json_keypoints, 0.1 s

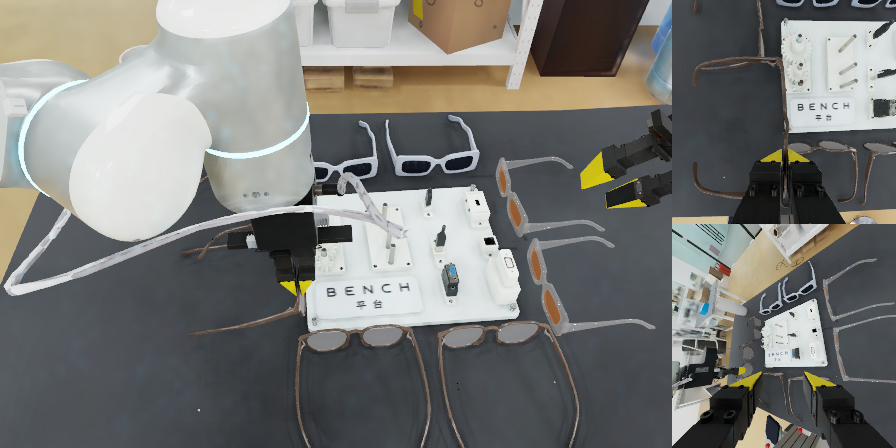R 519 -254 264, 25 61 -76, 0 -78 -63, 44. L 494 76 128, -1 -6 -100, 2 -100 6, 3. Camera 110 35 685, 65 -1 -76, -1 -100 0
{"right": {"points": [489.1, -326.7, 354.5, 519.1, -229.3, 283.6, 518.9, -279.0, 243.8]}, "left": {"points": [494.7, 82.6, 248.2, 494.0, 63.9, 129.1, 493.5, 87.2, 127.7]}}

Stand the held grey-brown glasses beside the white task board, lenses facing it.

{"right": {"points": [487.5, -325.0, 355.7, 517.2, -227.5, 284.7, 517.4, -277.5, 244.9]}, "left": {"points": [497.2, 100.3, 205.1, 496.7, 96.2, 84.7, 496.1, 116.2, 85.7]}}
